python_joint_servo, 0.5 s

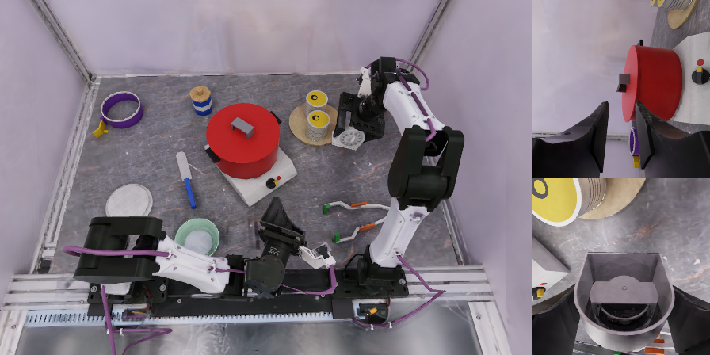R joints -5 111 91 -54 -12 6, 403 -298 117, 29 20 -93, -12 -96 -25, 79. L joints -93 106 49 53 -70 78, 145 -77 200, 91 -40 -2, -9 -14 -99, 29. Camera -150 -31 903, 47 -2 -88, -2 -100 1
right.servo_j([-0.089, 1.931, 1.584, -0.943, -0.212, 0.112])
right.gripper.move(0.079)
left.servo_j([-1.627, 1.856, 0.858, 0.933, -1.223, 1.357])
left.gripper.move(0.029)

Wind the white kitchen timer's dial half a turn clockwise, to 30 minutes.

right.servo_j([-0.087, 2.124, 1.840, -1.134, -0.007, -0.021])
right.gripper.move(0.038)
left.gripper.move(0.030)
